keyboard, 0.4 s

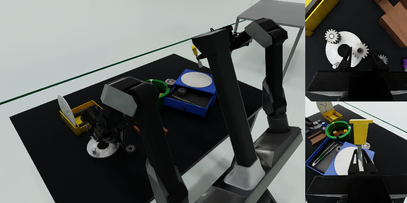R 245 481 1064, -91 42 5, 6 0 100, 10. L -161 647 629, 2 80 59, 100 3 -6, 42. Camera 694, 0 59 81, 100 0 0

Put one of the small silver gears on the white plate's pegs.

R> x10 L> f3 x42
